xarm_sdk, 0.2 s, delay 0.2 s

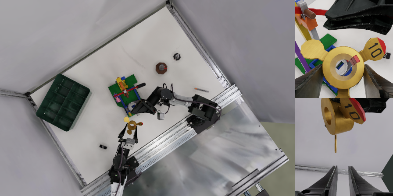R 255 36 275, -27 96 11, -31 -19 93, 16. L 197 92 267, 60 -79 -9, -80 -60 -9, 48. Camera 205 -15 1425, 6 -4 -100, -56 -83 0
right.set_servo_cartesian([254.8, 35.9, 275.2, 83.3, 20.2, -166.5])
right.set_gripper_position(161)
left.set_servo_cartesian([197.1, 91.8, 266.6, -132.7, -82.6, -100.2])
left.set_gripper_position(482)

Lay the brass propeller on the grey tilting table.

right.set_servo_cartesian([255.8, 35.2, 272.2, 83.8, 18.6, -166.3])
right.set_gripper_position(155)
left.set_servo_cartesian([197.3, 91.2, 268.3, -127.8, -83.2, -105.0])
left.set_gripper_position(49)
